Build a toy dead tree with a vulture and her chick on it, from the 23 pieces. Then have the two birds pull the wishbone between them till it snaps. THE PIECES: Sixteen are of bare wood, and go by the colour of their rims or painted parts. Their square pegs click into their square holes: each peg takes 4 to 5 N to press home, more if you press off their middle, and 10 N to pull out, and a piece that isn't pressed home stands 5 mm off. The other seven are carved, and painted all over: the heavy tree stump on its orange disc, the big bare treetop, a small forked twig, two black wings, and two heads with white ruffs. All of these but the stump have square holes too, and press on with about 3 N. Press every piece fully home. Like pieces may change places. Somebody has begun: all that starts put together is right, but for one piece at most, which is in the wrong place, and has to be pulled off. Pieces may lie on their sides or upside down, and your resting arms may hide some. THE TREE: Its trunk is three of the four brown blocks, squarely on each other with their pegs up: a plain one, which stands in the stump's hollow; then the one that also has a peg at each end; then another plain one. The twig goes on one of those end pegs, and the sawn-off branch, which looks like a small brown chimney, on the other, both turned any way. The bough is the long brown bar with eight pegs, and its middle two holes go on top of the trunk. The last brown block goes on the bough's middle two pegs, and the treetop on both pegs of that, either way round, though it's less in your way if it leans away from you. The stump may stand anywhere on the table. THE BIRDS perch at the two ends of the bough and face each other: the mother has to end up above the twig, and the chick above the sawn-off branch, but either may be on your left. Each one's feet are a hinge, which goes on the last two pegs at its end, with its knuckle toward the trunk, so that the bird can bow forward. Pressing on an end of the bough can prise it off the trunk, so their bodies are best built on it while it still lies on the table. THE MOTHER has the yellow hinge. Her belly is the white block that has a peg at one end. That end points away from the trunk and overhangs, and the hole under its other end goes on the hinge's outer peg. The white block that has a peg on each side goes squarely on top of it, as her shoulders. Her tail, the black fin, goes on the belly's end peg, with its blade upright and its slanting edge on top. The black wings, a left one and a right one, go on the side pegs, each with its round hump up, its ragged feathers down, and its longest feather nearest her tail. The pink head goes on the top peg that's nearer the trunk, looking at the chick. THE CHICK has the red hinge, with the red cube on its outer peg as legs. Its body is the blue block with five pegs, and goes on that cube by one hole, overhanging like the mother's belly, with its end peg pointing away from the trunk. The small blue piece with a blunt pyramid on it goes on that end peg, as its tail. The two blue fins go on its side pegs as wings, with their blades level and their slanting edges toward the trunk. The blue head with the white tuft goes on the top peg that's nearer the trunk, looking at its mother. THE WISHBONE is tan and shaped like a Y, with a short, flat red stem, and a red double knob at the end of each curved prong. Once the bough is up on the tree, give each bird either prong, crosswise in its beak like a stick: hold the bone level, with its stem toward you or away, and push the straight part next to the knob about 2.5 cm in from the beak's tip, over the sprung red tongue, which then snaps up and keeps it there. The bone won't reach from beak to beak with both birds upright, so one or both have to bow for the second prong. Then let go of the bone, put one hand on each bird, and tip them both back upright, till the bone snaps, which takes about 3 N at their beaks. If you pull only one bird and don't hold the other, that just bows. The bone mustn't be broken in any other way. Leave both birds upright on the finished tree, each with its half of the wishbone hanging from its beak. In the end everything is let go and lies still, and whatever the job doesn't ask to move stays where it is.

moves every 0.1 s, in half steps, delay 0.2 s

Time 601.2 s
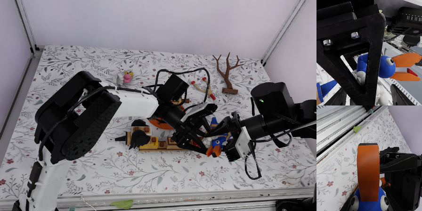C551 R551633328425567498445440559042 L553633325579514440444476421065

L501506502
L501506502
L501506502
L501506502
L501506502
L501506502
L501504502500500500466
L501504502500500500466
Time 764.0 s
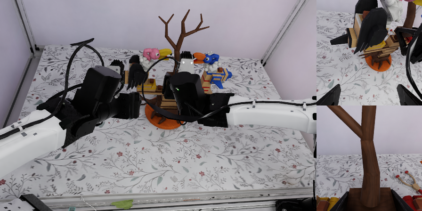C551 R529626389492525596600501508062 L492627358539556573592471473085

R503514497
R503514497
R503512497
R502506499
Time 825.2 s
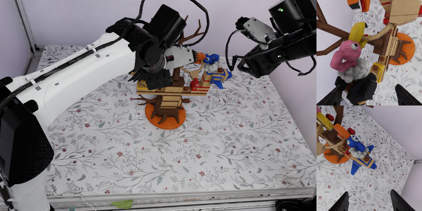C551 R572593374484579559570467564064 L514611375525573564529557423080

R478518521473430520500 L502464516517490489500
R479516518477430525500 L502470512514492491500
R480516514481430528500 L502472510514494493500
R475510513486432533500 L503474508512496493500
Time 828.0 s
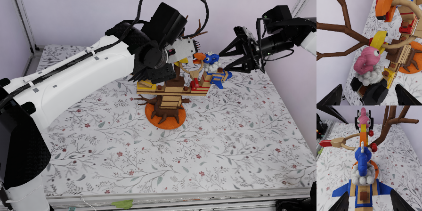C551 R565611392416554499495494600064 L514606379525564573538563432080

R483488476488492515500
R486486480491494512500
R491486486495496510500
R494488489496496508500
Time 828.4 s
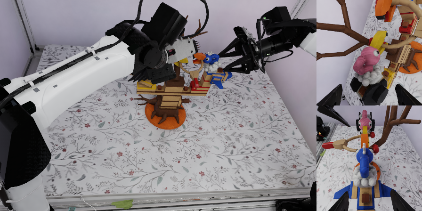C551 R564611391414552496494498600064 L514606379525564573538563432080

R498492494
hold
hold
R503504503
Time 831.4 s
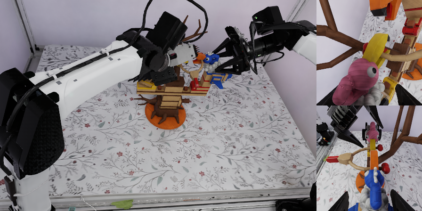C551 R555609387413549493490498600064 L517613385525565572537562431080

R496522506 L500496506
R497512503 L503496501
hold
hold
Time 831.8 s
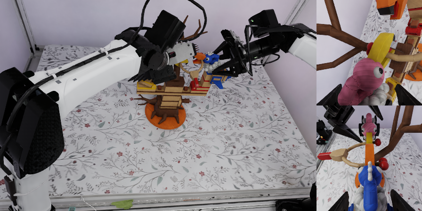C551 R555613388414550493492500600064 L517613387525564573537563432080

hold
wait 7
R501498497500500500495 L500500500500500500495
R501498497500500500495 L500500500500500500495
R501498497500500500491 L500500500500500500491
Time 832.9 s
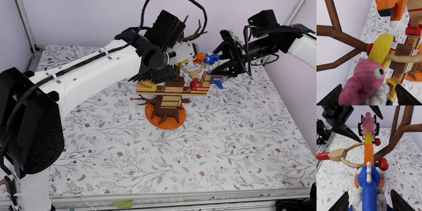C551 R554614388414551494492499600064 L517613387526563573537563432080

R501496497500500500491 L500500500500500500491
R502494499500500500491 L500500500500500500491
R502494499500500500491 L500500500500500500491
R499494498500500500491 L499502498498500501491
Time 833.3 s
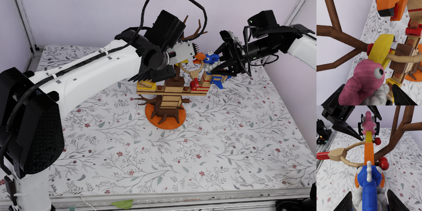C551 R554614388414551494492500600053 L517613387526563573537563432068

R499496498500500500491 L499502498498500501491
R500494500500500500491 L499502498498500501491
R500496500500500500491 L497502499498500501491
R500496500500500500495 L497502499498500501495
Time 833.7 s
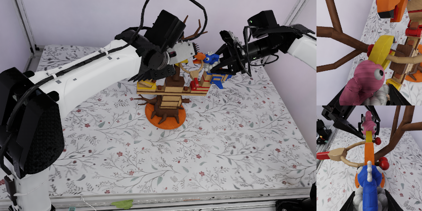C551 R554614388414551493492500600042 L517613387526563573537563432058

R500494500501500502495 L497502499498500501495
R500494500500500500495 L499502498498500501495
R500496500500500500506 L499502498498500501506
R500496500
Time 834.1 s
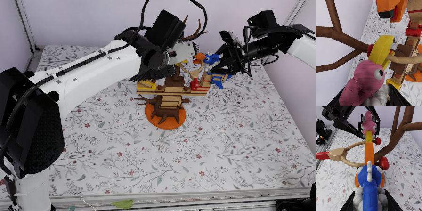C551 R554614388414551493492500600042 L517613387526563573537563432058

R500496500
R500496500
R496494499502500495500 L493502498500498494500
R489494500503500490500 L485500499501498485500
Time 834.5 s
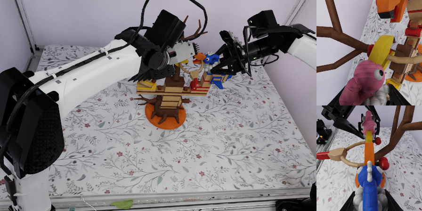C551 R554614388414551493492500600042 L517613387526563573537563432058

R487492500503500486500 L480500499503500478500
R485492499505500483500 L475498496502500471500
R487496498504500482500 L478498497504500469500
R491500499503500480500 L482498498503500467500
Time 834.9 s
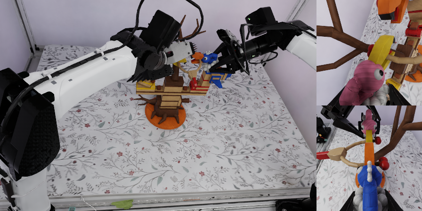C551 R553613388417555493492500600042 L515613387529562573540562432058

R491502499503500480500 L482498496503500467500
R491502499503500478500 L482498496502500465500
R500504500502500489500 L486500497502500470500
R509504501501500497500 L490500497501500474500
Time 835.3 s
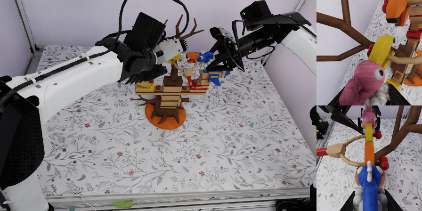C551 R550612388423563494493500600042 L512613386537557573547557432058

R518506502502500506500 L492500496503500478500
R518506502502500510500 L492500496503500478500
R514502503503498514500 L490502495503500480500
R512500504502498516500 L486504497501498480500
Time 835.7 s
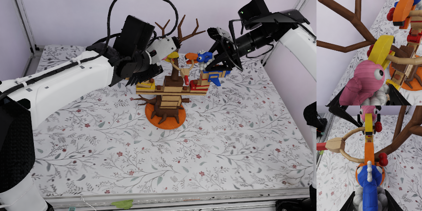C551 R550613388424565494493501600042 L510612386543552574553552433058

R517500505500498517500 L482506498499496479500
R521502505499500515500 L480506497499496479500
R523502504499500515500 L480508497497496480500
R523502504499500515500 L480508497497496480500
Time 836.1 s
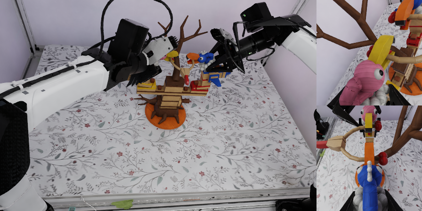C551 R551613388420560494492500600042 L510612386547548574555550433058

R518500504500500517500 L483506495499498481500
R516500503502500516500 L487506494501498480500
R515500501502500516500 L487506494502498482500
R515500501502500516500 L487506494502498482500
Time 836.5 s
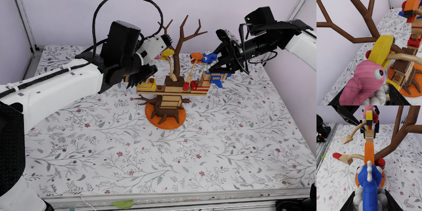C551 R553614388416555493492501600042 L507612386550545574560545433058

R511500502500500513500 L490506495501500485500
R510498503501500508500 L494504496500500489500
R507498502500500506500 L494504496500498494500
R507498502 L494506496500498494500
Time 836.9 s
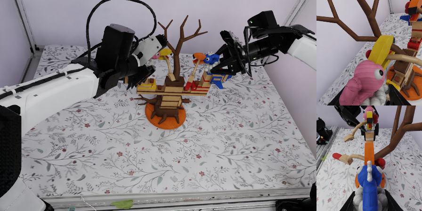C551 R554614388414550493492500600042 L506613386553541575562542434058

R507498502 L494506496500498494500
R507498502 L494506496498498494500
R507498502 L494504496
R507498502 L494506496
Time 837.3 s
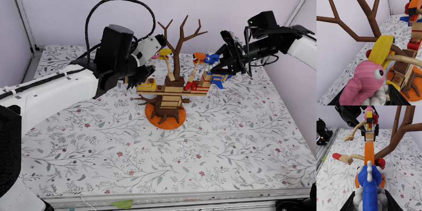C551 R555614388413549493492500600042 L506613386553539575563541434058

R505498502 L496506495
R505498502 L497506497
R505498502 L497506499
R505500502 L499506498
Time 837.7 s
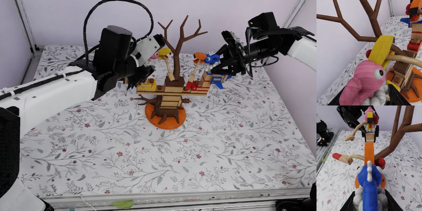C551 R555614388412547492491500600042 L506612386554538575564540434058

R504500501 L499506498
R503500501 L499506498
L499506498
L499506498
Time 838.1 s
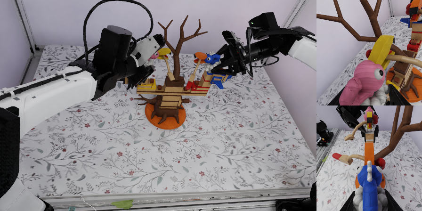C551 R555614388412547492491500600042 L506612386554538575564540434058

L499506498
L499506498
L499506498
R500500500500500500523 L499502498500500500523
R497500499500500500523 L500500500500500500523
R497500497500498500517 L501498502502500499517
R491502493 L502486506508500499500
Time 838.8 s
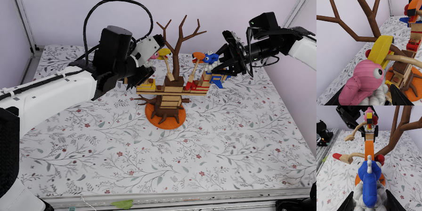C551 R556614389412547493492500600056 L505614385553540574564538433071

R488504490 L502484506508500499500
R486504490 L502484506508500499500
R498496494 L496478495508500499500
R509492497 L488472485508500499500
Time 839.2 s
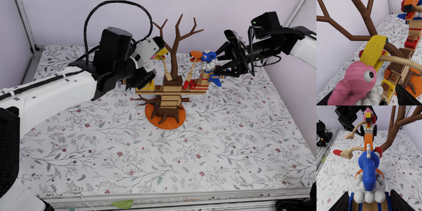C551 R557614389412547494493500600064 L505615385553541574564538433080

R533480497 L474462463508500499500
R553468500 L461452446508500499500
R569464490 L456446433510502498500
R571462474501494504500 L459442428509502497500
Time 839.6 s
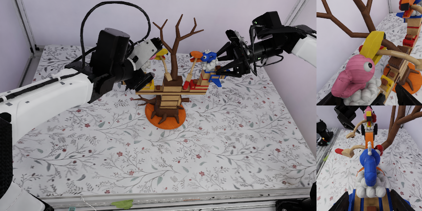C551 R559613389413549493493502600064 L503614381553543574564537433080

R563462458501492504500 L465450428510504498500
R554462448502490506500 L471464434506504500500
R543468448501490508500 L477476442506506500500
R535482451496490508500 L483484453504506501500
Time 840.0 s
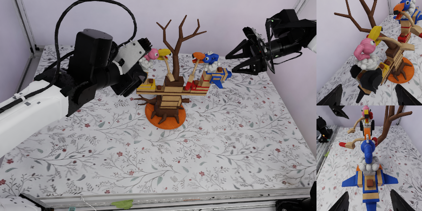C551 R571609389414550496496500600064 L495607370552541575565538435080

R525494459494490507500 L486486462504506501500
R518498468494492507500 L492484473506506500500
R513500472494492507500 L497484480508504499500
R509498473495492508500 L498484484508504499500
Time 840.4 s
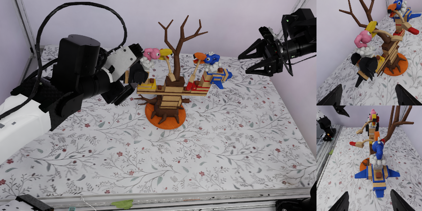C551 R578605384414550496495498600064 L491606361552541575565537434080

R508494476496494508500 L499484485508504499500
R506494476496494508500 L500480487508504499500
R504494477495494508500 L500480487510504498500
R505494479495494510500 L500482489510504498500
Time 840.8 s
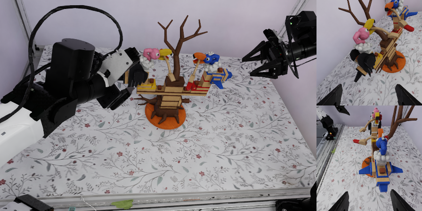C551 R581605381414551495494499600064 L489606358552542574565537434080

R502496482495494508500 L502482493510504498500
R499498485495494508500 L506482498508504499500
R495498487496494508500 L508480504508504499500
R492496490496494508500 L508480505510504498500
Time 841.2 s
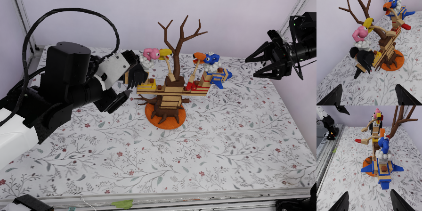C551 R583604380414550495494499600064 L488606355552542575565537434080

R492496490497496510500 L509478507510504498500
R492496490496496508500 L509478507510504498500
R493498492496496508500 L509478507510504498500
R494498496498496505500 L509478507510504498500
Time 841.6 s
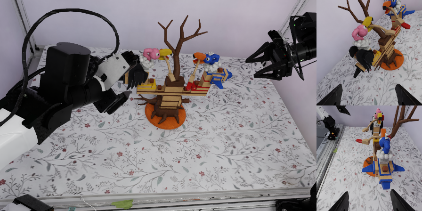C551 R583604379413550495493499600064 L488607355552543574565537434080

R495500498 L508480505510504498500
L506482504508504499500
R498504501 L503488503
R499504503 L501492502
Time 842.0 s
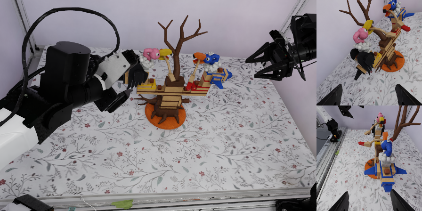C551 R582603378412547493492499600064 L488605356553540575565538434080

R499506503 L500494500
R499506503
R499504504
R499504504
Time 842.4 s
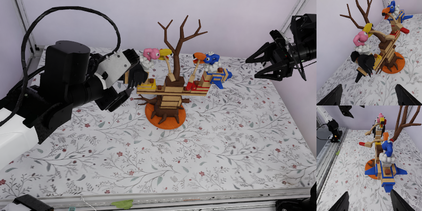C551 R582603378412547492491500600064 L489604356554539575564539434080

R499504504
R499502504
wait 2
L498504501
hold
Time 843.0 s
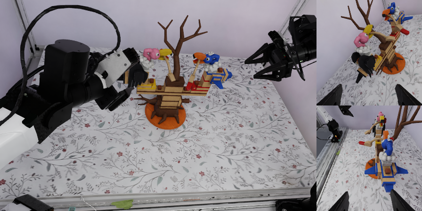C551 R582604378412547492491501600064 L489604356554538575564540434080

hold
hold
hold
hold
